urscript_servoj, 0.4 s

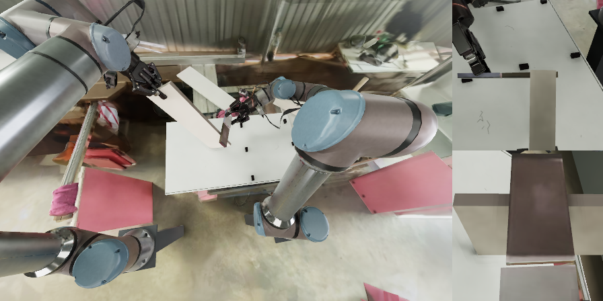R joints 77 -66 98 -81 -40 -28, 534 -128 169, -23 85 -48, 20 53 83, 61. L joints 71 -83 85 -93 -127 -92, 508 142 381, -18 -57 -80, -95 30 0, 16. Camera 73 4 781, 41 -13 -90, -15 -99 8
servoj([1.3424, -1.1490, 1.7163, -1.4171, -0.6941, -0.4954]) # right
rq_move(78) # right
servoj([1.2333, -1.4480, 1.4868, -1.6307, -2.2241, -1.6032]) # left
rq_move(208) # left

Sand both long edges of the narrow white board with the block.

servoj([1.5184, -1.2217, 1.4401, -1.3091, -0.5861, -0.2159]) # right
rq_move(195) # right
rq_move(254) # left
